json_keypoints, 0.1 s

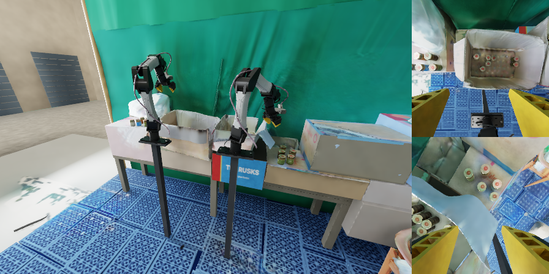R 297 -476 443, 21 -29 -93, -83 -56 -1, 69. L 275 314 641, 48 -1 -88, -2 -100 0, 94. Camera -818 -370 767, 88 30 -38, 32 -95 0
{"right": {"points": [271.8, -441.3, 555.5, 333.7, -451.1, 443.9, 259.6, -500.9, 442.9]}, "left": {"points": [217.3, 315.1, 746.3, 273.9, 257.1, 641.0, 276.4, 371.1, 641.3]}}

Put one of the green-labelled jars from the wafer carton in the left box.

{"right": {"points": [280.0, -466.8, 521.5, 337.0, -488.8, 409.3, 255.4, -521.8, 408.8]}}
